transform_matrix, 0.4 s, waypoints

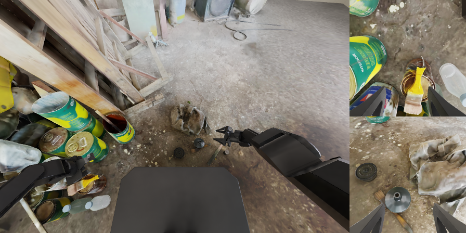R 499 -245 214, 35 76 -54, 91 -41 2, 59. L 290 472 287, 17 -3 -98, -81 -58 -12, 50. Base. Camera 217 26 938, 50 0 -86, 0 -100 0
right matrix: 0.212 0.911 0.355 0.499 0.499 -0.413 0.762 -0.245 0.840 0.015 -0.542 0.214; gripper: 0.059
left matrix: 0.566 -0.806 0.171 0.290 -0.815 -0.579 -0.032 0.472 0.125 -0.122 -0.985 0.287; gripper: 0.050
base: 0.000 0.000 0.000

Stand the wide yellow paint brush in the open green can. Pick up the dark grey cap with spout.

right matrix: 0.180 0.933 0.312 0.496 0.508 -0.359 0.783 -0.245 0.842 0.018 -0.539 0.207; gripper: 0.060
left matrix: 0.540 -0.831 0.131 0.286 -0.838 -0.546 -0.008 0.480 0.078 -0.106 -0.991 0.285; gripper: 0.049
